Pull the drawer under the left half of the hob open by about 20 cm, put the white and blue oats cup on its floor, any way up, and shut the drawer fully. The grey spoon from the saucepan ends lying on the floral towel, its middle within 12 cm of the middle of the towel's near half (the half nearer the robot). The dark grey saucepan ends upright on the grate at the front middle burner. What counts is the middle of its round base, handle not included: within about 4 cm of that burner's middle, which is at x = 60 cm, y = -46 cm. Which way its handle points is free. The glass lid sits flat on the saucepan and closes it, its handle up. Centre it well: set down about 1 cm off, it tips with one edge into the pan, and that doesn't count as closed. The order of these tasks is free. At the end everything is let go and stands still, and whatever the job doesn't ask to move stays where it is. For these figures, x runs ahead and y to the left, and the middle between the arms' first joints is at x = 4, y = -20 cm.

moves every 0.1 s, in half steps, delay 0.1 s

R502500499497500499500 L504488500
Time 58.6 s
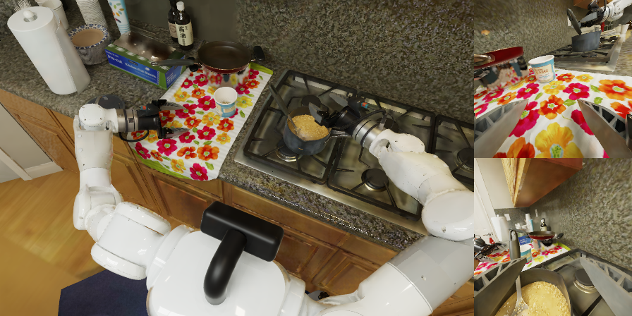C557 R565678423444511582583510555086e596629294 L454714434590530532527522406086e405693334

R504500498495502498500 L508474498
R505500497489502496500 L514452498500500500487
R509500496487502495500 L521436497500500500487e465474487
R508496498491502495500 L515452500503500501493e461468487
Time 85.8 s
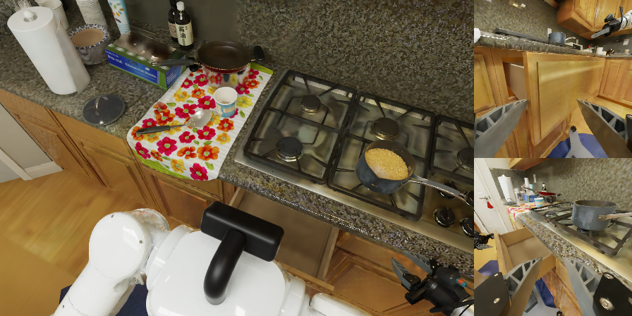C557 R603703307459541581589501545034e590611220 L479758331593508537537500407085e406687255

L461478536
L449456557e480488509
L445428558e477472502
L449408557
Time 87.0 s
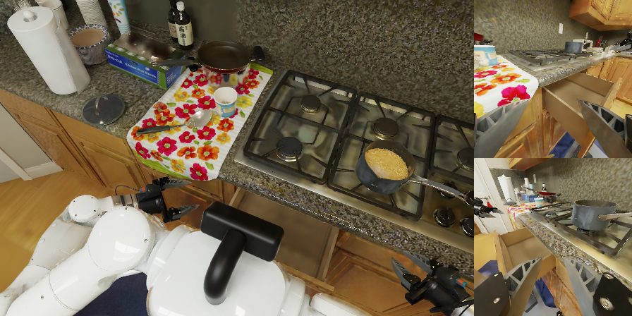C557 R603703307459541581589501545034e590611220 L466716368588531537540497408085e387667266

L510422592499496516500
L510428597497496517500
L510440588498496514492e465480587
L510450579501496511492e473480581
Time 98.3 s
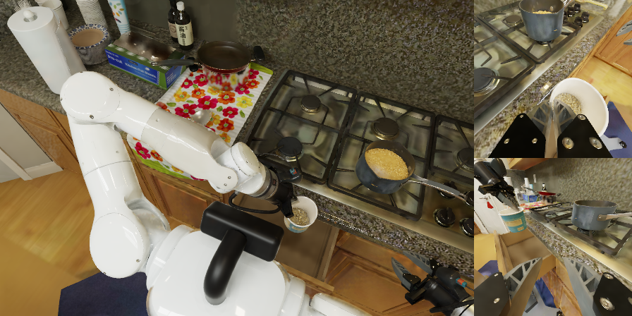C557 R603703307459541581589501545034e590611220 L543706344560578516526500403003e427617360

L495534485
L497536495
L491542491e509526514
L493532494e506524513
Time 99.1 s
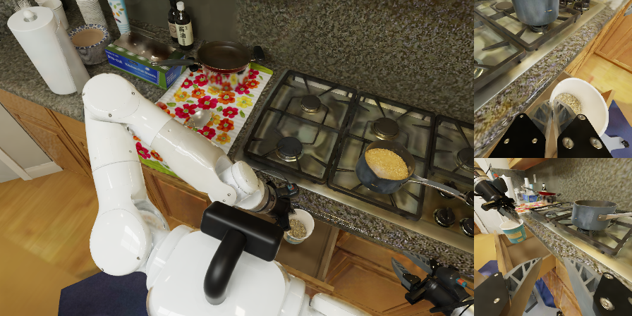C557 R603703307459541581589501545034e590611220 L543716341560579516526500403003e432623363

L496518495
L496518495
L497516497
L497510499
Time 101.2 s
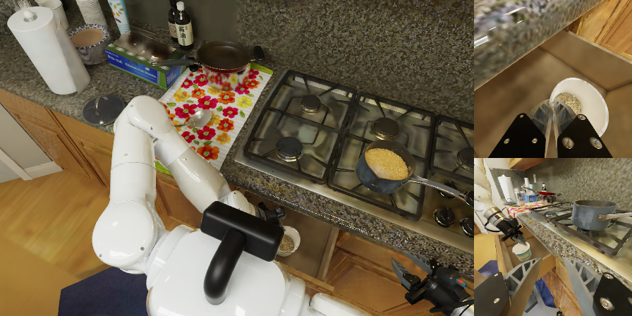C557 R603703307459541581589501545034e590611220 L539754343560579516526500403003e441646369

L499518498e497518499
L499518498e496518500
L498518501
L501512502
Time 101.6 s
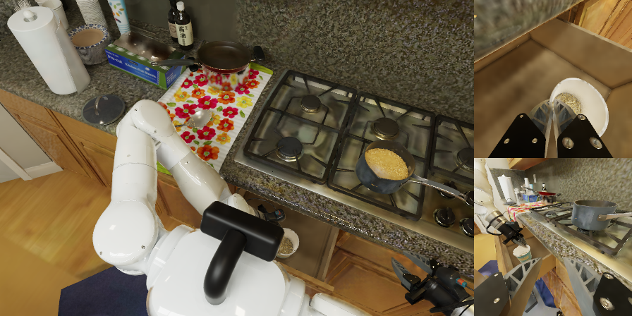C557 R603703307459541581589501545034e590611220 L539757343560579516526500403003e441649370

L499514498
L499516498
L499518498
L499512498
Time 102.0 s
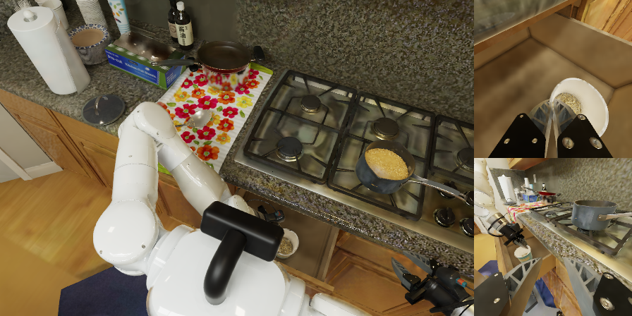C557 R603703307459541581589501545034e590611220 L539760343560579516526500403003e442650370

L498506496500502500533
L498504496500502500533
L497504499498500501522
L497502499498500501505
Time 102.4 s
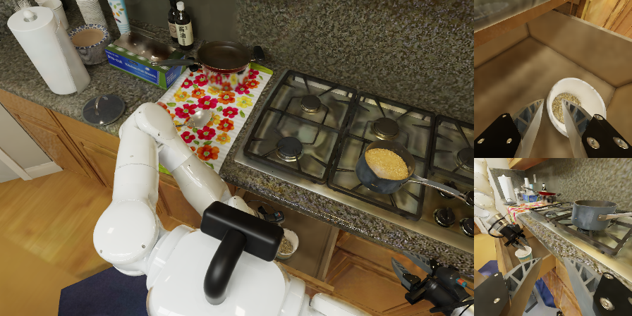C557 R603703307459541581589501545034e590611220 L539761343560579515525500403034e442651370

hold
hold
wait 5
L500486500
L497472499
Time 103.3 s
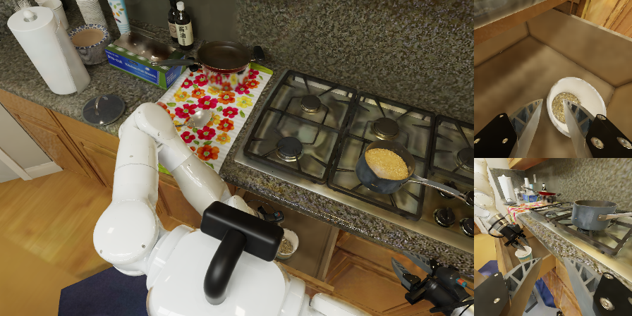C557 R603703307459541581589501545034e590611220 L539760343559579515525500403035e441649369

L501446502
L499432503
L503440503
L503442503
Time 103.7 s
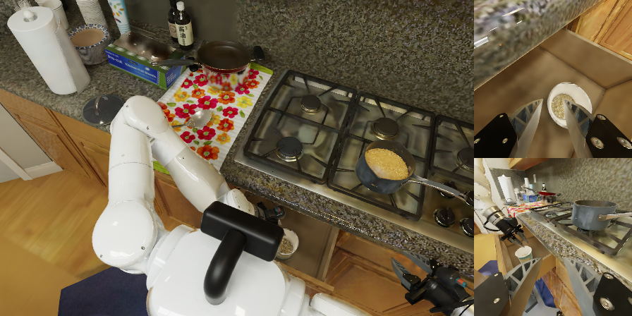C557 R603703307459541581589501545034e590611220 L538749343559579515525499403035e437643369

L503434503e468476493
L507422506e465476490
L506452504
L507452506
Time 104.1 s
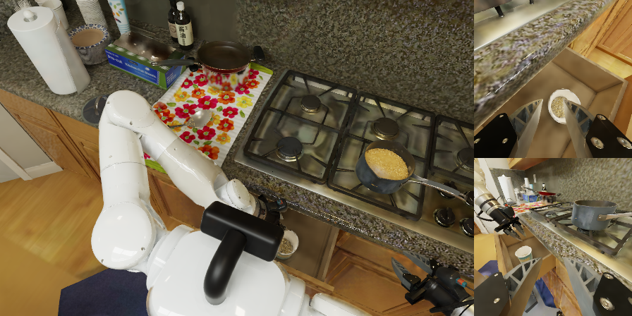C557 R603703307459541581589501545034e590611220 L539737343560579515525500403035e432638367

L503438503
L512420508
L507452506
L500454515
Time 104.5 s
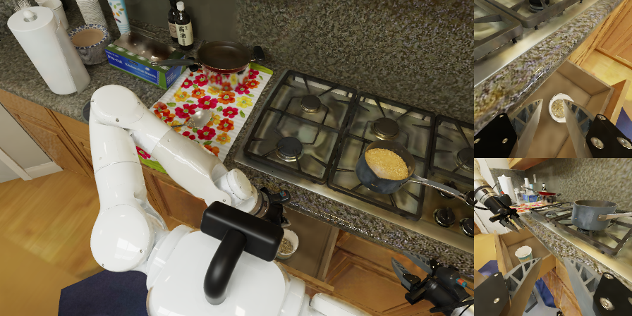C557 R603703307459541581589501545034e590611220 L539726343560579515525500403035e427632365

L491444519500498500500
L496426530503494497500e456486481
L485438538501494497500e445498477
L477448550501492497500
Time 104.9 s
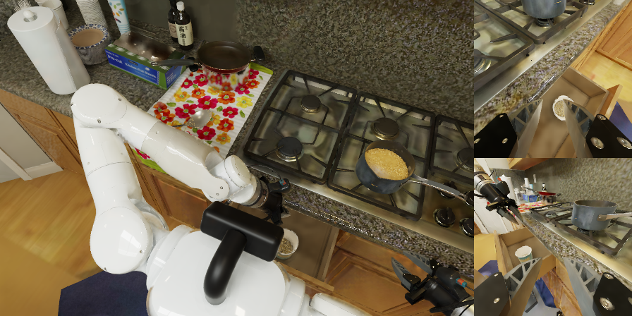C557 R603703307459541581589501545034e590611220 L536715348559580516526500404035e420629361

L471452557501490497500
L486470535501494497500
L483474539501494497500
L471472547500492500500
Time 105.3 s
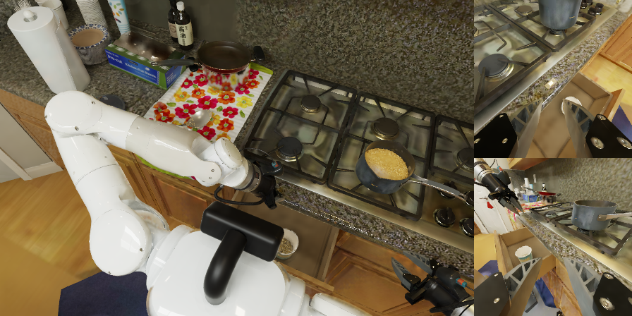C557 R603703307459541581589501545034e590611220 L531708355558579518530500405035e410630356

L465464562501488497500
L480476538501494497500
L476478538501492497500
L461476544500492500500
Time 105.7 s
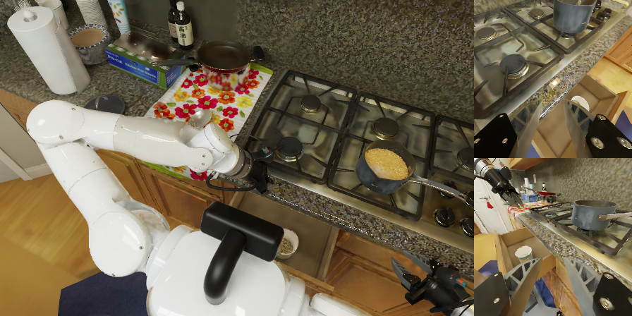C557 R603703307459541581589501545034e590611220 L525704364557579521535500406035e402632351

L455472556501488497500
L476480538503492497500
L469486532501492497500
L452486540500492500500
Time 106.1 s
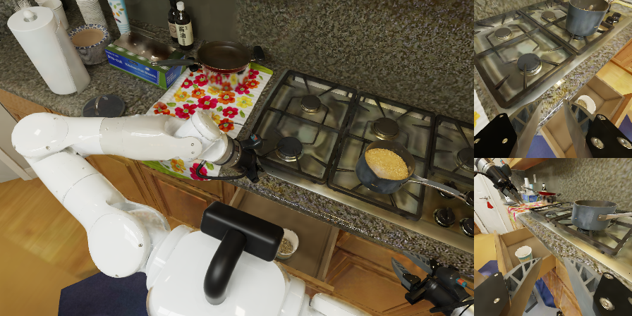C557 R603703307459541581589501545034e590611220 L518700371556579524540500408035e395636346

L445480552501488497500
L469486532501490497500
R497502499 L465490529501490497500
R495502498 L449492532502490499500
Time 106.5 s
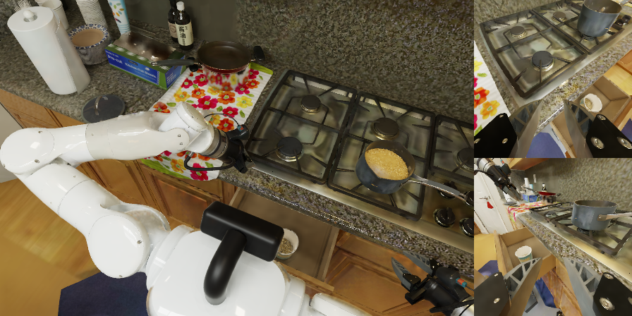C557 R603703307459541581589500545034e590611220 L507698379554579528546500411035e389642338

R491504495502498499500 L438490542501486497500
R496504495 L462492528501492497500
R491506495 L461492529501492497500
R487508495 L453494531503488497500
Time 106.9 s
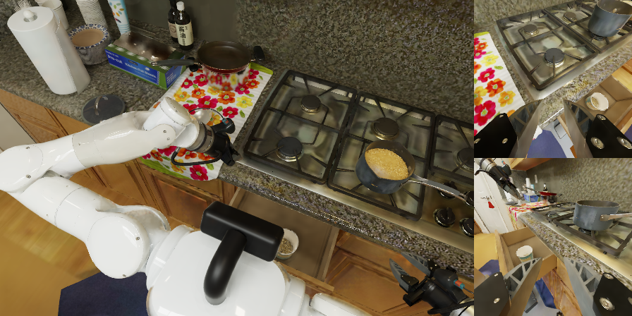C557 R601704306458540581589500546034e590611220 L498697385553578532552500414035e384647332

R489506494 L462496527502490499500
R490506493498498501500 L455498523499494503500
R494504496 L469496519
R486508493500496500494 L449496532501490502500e487480466
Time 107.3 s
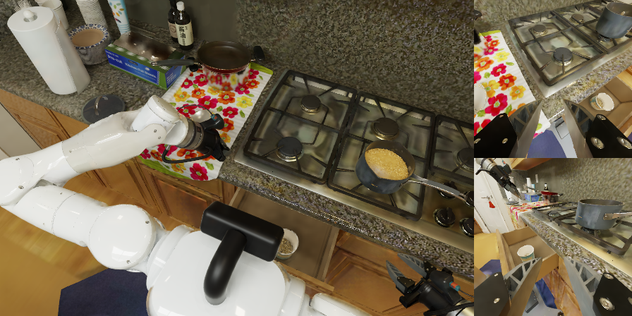C557 R599705305458541581589500546034e590611220 L492696388553578534555500416035e382647326

R477512489500494500494 L438494538500488500500
R472516487 L431494541502486499500
R481510493 L455496527503490501500
R480510490498496501495 L456498525500492500500
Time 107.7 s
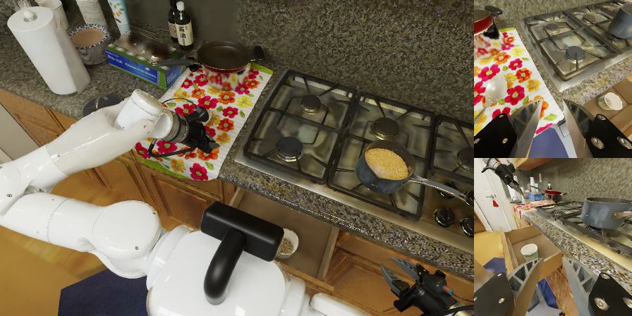C557 R595707303455540580587500549029e591612220 L481695394550578539561501421035e379645319

R474514486500494500495 L446498531500490500500
R466518485 L429500542501486502500
R478512490 L457500522500492500500e495474474
R477512489498496501495 L455500523500490500500e496466473
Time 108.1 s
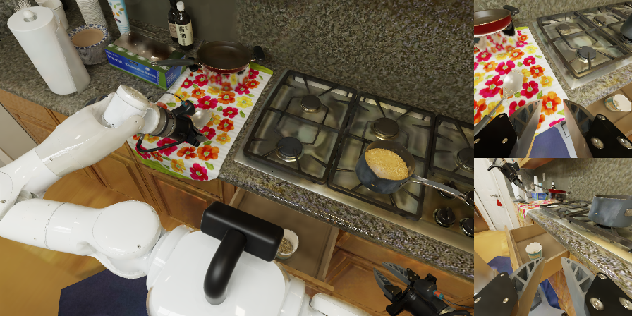C557 R590710301453540579586500551025e591612221 L471695400548577542566500424035e378643314

R472516487500494500495 L444498531500488500500
R464518484500494500500 L431496541503486501500
R478512490 L456498525502492499500
R478512490499498503495 L457500522500492500500e503466483
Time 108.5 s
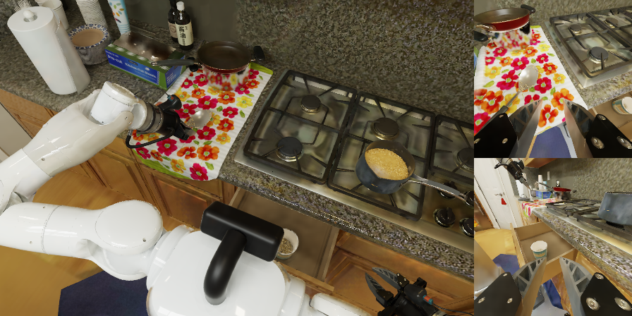C557 R584713298450541577584499555020e591612221 L460694406545577545571500429035e378637309

R470516487501496502495 L444500531500490500500e505456482
R462518485499494503500 L427496538501488502500
R478512490 L454498524501492502500
R478512490500498500494 L458498524500492500500
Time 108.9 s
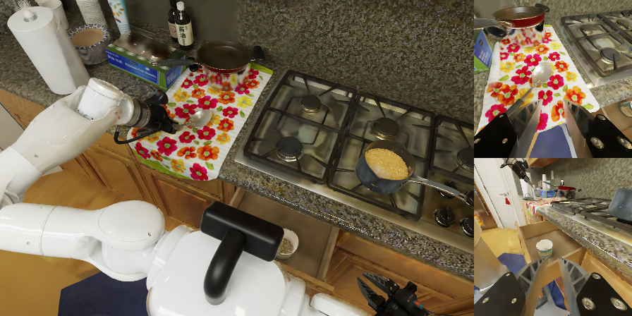C557 R579716296448541575582500557015e592613221 L450694411542577548575500434035e378631306

R470516487500496500494 L445500528500490500500e507464490
R463516486501494502500 L429500537501486502500e510456489
R479508492 L452500520501492502500
R479510492501498502500 L457498522502494499500
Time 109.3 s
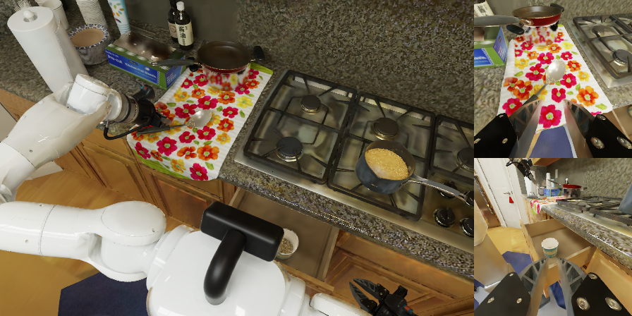C557 R574718293446541573580500560011e593614221 L441693416539577551579500438035e379628305

R472516491500496500500e510504511 L442500527500490500500
R464518488500494500500e513506514 L427500534501486502500e508476503
R476512491 L456502520501492502500e508474503
R479516492 L456500520499494503500
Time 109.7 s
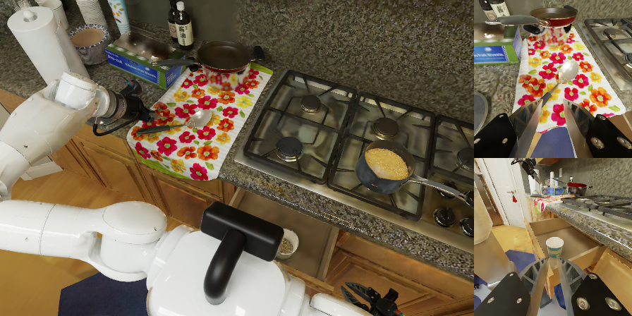C557 R569721292444541572578500562011e594616222 L430694421536577553583500444035e380625305

R473524490501498502500 L446498527500492500500
R467526491501496502500e519520513 L432498534500488500500
R480514494e513510514 L458502519500494500500
R480518494499498503495 L458504519500494500500e507486510
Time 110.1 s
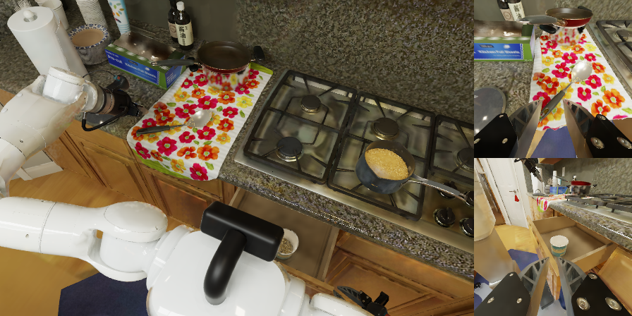C557 R564725290442541571577499563011e597619223 L419693426533577555586500449035e381624306

R476528496501498502495 L446504525500490500500e507484515
R474532497 L428500531501488502500
R485520496e517516517 L459498521500494500500
R487524495499500503496e517520518 L461502520500494500506
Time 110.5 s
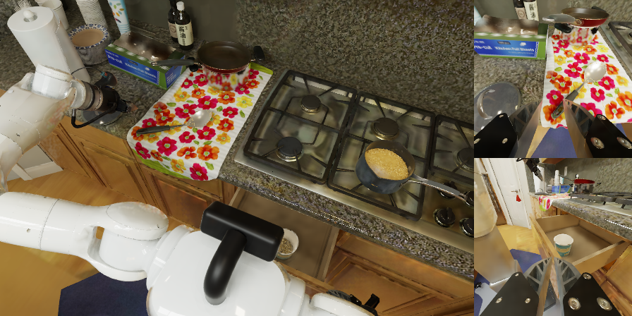C557 R560731289442540571577499564001e599624224 L408693431529577557589500454036e381623309

R482534495 L448502526500492500506
R477538498 L431502532501488502500
R487522500 L461502520500494500500
R490522502e516526515 L463504519500494500500
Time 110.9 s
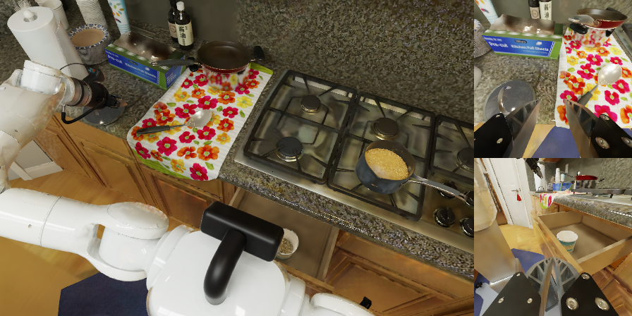C557 R557736289441539570577500564000e602629226 L398693435526577559591500459040e382624312

R490532502503500501500e517536518 L446502527500492500500e505502524
R480540496 L433502531500490500500e506504528
R488526497 L458502519501494502500
R490520502 L461504520501494502500
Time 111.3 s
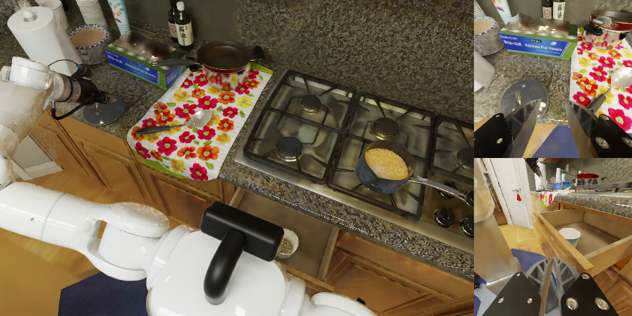C557 R555742289441538571577500564000e604635227 L388693439523577560594500465040e382625317

R490526502 L446502527500490500500
R487528501e509532509 L436504529500488500500
R494518501e508522512 L463504519
R491516495 L470504516500496500500
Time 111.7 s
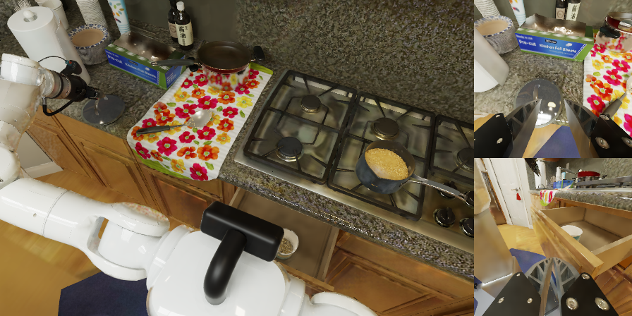C557 R553746290441538571577499564000e605639227 L378693444519577561595500470040e383628321

R494514496501500502500 L466502518500494500500
R496514500 L466504518500494500500
R496512500 L475504514
R496508500 L478504510499496498500
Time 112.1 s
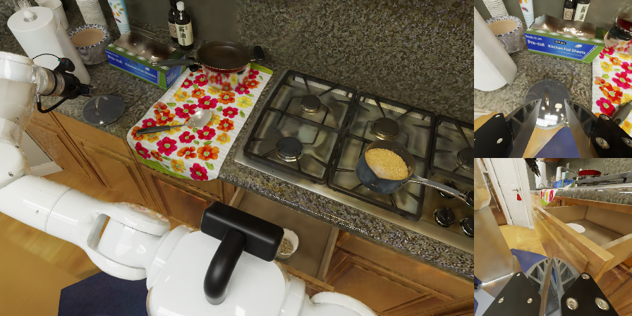C557 R552749290440537571577500564000e605642227 L371693447517577562596500474040e383631325

R498506501 L484504508
R500506500 L488504508500498500505e504496509
R500508500 L488504508500498500505e506494508
R497508499 L485500505
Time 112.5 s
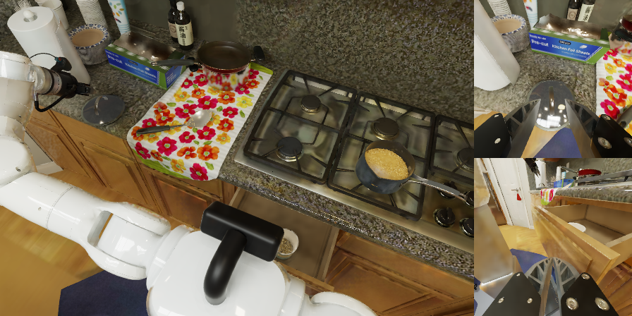C557 R552750290441537571577500564000e605644227 L368694449516577562597500475045e384632328

R497506499 L485498507
R497506499 L485502507501498502500
R500506500 L491504504
L496504502
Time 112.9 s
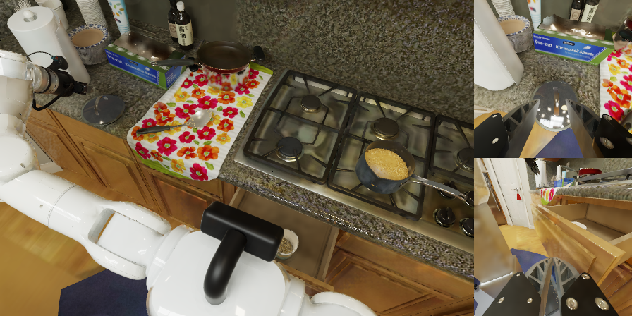C557 R551751290440537571577500564000e605644227 L366693449515577562597500476045e385633329

hold
hold
hold
hold
hold
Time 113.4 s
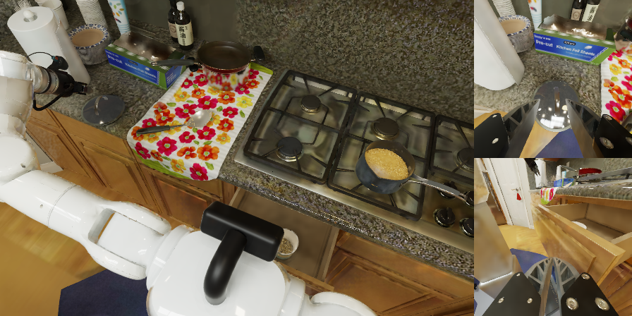C557 R551751290441538571577500564000e605645227 L366694449515577563597501476045e385633329

hold
L503510503
L506522504
L515544509
L518560511
L522564514
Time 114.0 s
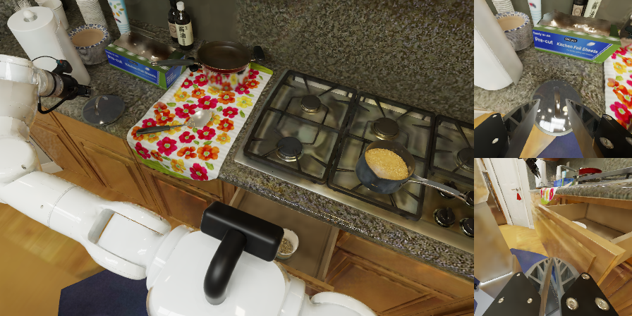C557 R551751290441538571577500564000e605645227 L368701451514576563597501477045e384637330

L519560518
L513544518
L509532515
L507514510501500497460
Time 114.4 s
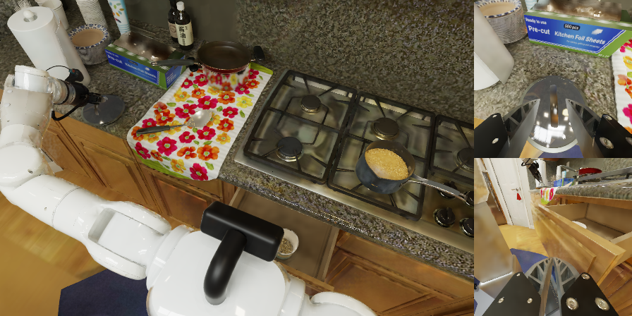C557 R551751290441538571577500564000e605645227 L370711454514577562597502476045e385645332

L507504506500500496460
L501498502499498498470
L503498503501500497488
L503498501502500499488
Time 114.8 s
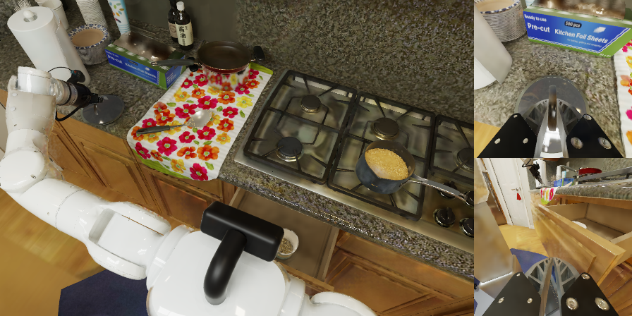C557 R551751290441538571577500564000e605645227 L371712455515577563597500477013e385649333

L500498500500500500488
hold
hold
hold
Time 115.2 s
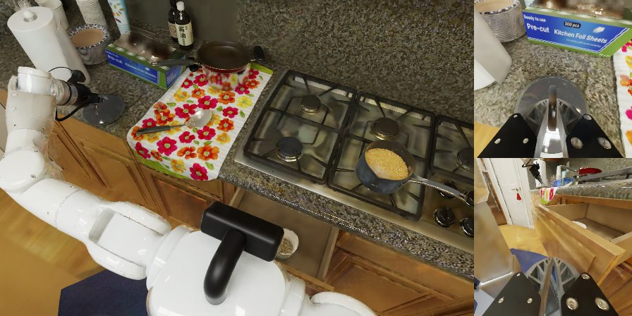C557 R551751290441538571577500564000e605645227 L370712455515577562597501476013e385649333

hold
L503482501
L503468501
L511442504
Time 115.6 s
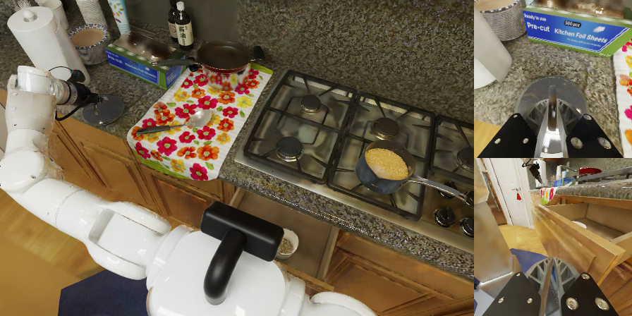C557 R551751290441538571577500564000e605645227 L370710454514578561597501477013e385648333

L516424501
L537430494504506500490
L555448486504510500490
L546472472499508503490
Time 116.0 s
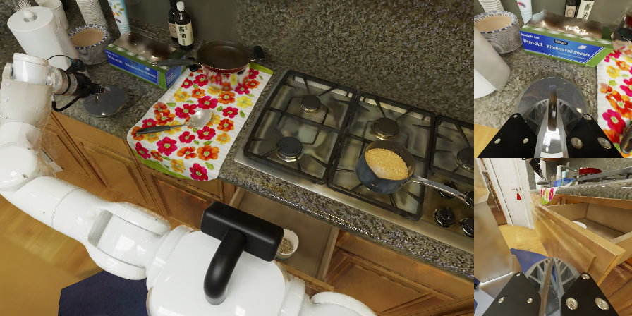C557 R551751290441538571577500564000e605645227 L379699453518576562596499473013e384641330

L548474475499508503490
L558474478501510502490
L560476477501510502490e499454474
L535482486503506501490e502464481
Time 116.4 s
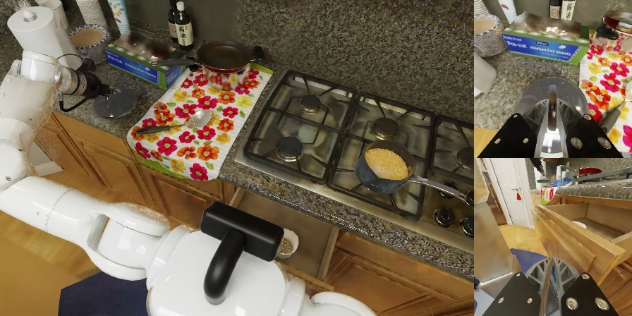C557 R551751290441538571577500564000e605645227 L392696448522577560594499467013e383632324

L525484486501504502490
L526488486501504502490
L534482489502506499490
L525486493
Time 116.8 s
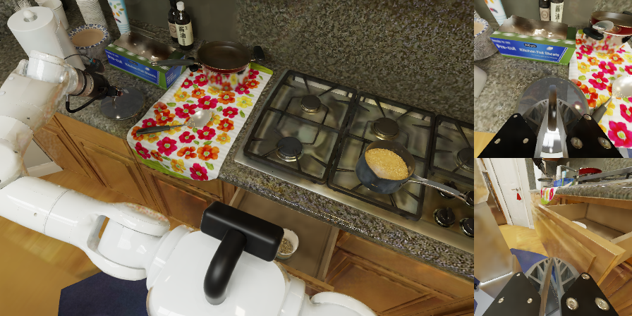C557 R551751290441538571577500564000e605645227 L398694445524577559593500463013e383628322

L520488495501502502490
L514490496e507476497
L510488498502502499490e507474497
L507486497
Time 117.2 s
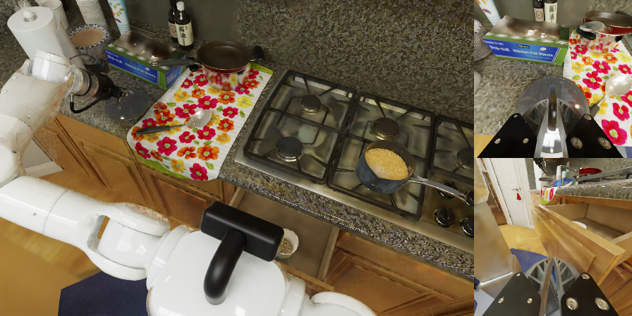C557 R551751290441538571577500564000e605645227 L401693444524577559592500462013e383625321

L512488497502502499490
L514490496502504499490
L512490497
L506492499
